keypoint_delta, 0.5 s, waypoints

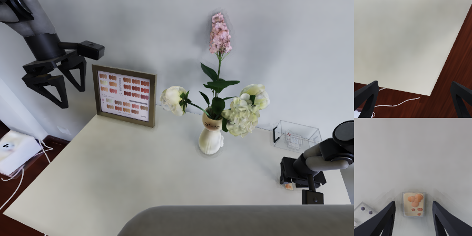R 368 560 248, 1 100 0, -97 1 23, 45. L -252 262 333, 15 97 -21, 2 -22 -98, 86. Base. Camera 575, 0 72 70, 100 0 0

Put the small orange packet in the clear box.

R498504501480500504515499495 L500500500500499496500501505 B500500500
